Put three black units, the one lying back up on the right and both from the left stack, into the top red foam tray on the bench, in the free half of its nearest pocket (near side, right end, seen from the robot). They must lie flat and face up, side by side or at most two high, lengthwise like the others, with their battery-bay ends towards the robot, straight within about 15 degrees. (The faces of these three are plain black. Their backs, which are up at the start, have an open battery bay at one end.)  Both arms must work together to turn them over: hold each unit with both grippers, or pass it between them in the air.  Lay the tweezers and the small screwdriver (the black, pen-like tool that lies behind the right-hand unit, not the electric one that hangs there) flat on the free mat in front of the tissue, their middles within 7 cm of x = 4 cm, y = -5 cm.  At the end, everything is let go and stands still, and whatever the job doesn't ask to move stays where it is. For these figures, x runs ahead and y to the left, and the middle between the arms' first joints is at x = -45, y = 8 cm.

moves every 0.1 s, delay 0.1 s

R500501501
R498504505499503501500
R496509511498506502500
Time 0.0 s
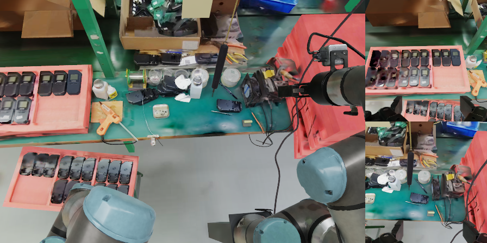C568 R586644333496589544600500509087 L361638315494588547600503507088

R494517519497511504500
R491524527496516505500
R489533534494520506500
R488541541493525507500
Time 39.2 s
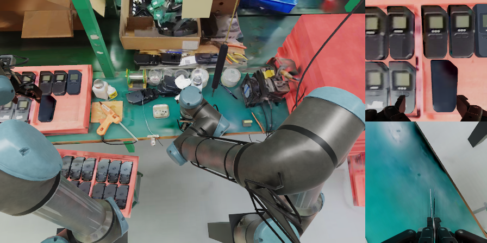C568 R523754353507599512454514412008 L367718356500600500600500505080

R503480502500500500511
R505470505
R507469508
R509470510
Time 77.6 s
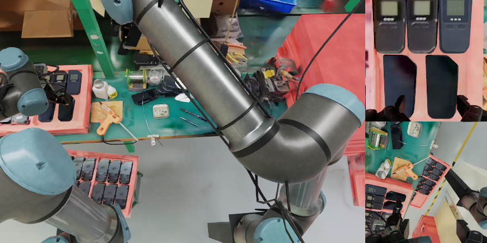C568 R465632356462586467542484411072 L386725355500600499600500507080

L437453494
L447461495
L457468496
L472478497
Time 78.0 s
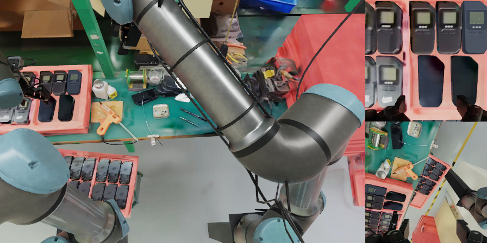C568 R465632356462586467542484411072 L372715354500600500600500507080

L483486498
L491491499
L496494500
L498495500
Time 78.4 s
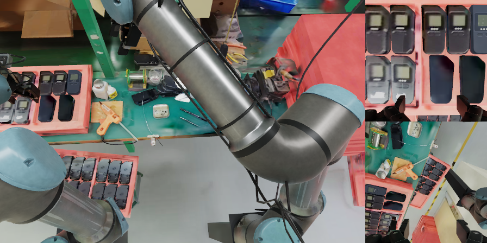C568 R465632356462586467542484411072 L368712354500600500600500507080

L499496500
L500497500
L500497500
L500498500
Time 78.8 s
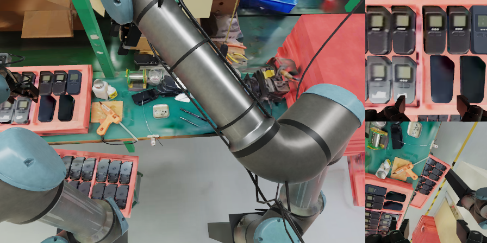C568 R465632356462586467542484411072 L367712354500600500600500507080

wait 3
R499506501500501498500
R497521505501501495500
R494544511503501489500
R490573517505500483500
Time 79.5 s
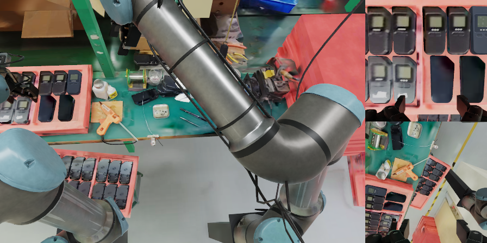C568 R465634356463587468541484410072 L367711354500600500600500507080

R488602523508500476500
R487626528511500470500
R490604523509500476500
R491616524512500472500
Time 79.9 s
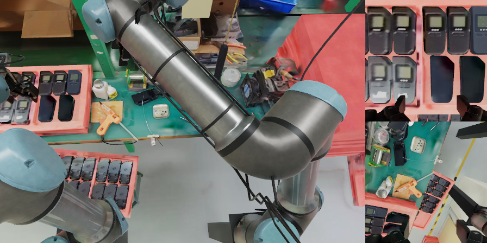C568 R462658362482595474538482409072 L367711354500600500600500507080

R493626525515499470500
R495602519512499475500
R497615521516498472500
R500621521519496470500
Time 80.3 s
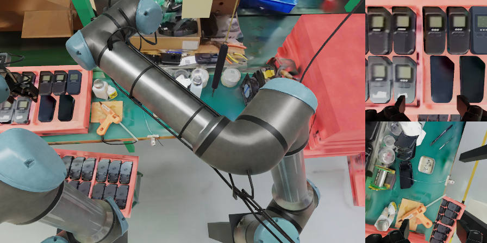C568 R460684367503599484534484407072 L367711354500600500600500507080

R502631522524495467500
R502605517520495474500
R503603516522494474500
R504597514523493475500
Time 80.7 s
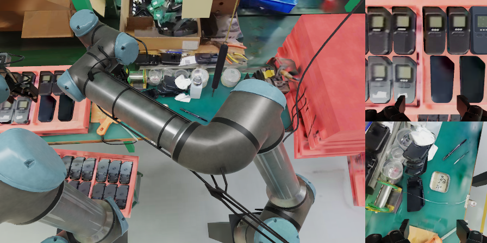C568 R461712372528596501535491407072 L367711354500600500600500507080

R504596513525492475500
R504590511525491476500
R503578509524491479500
R503563507520492483500
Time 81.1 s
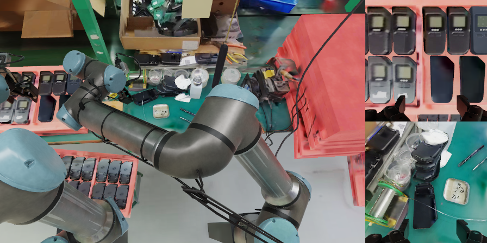C568 R462734375546586522540502408072 L367711354500600500600500507080

R502545505515494487500
R501529503510496492500
R501518501506497495500
R501510500503499497500
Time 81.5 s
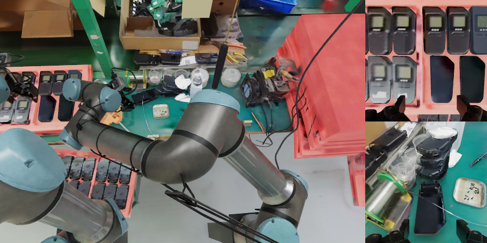C568 R462744377553578534545509411072 L367711354500600500600500507080

R501506500
R501504500
R501503500
R500502500
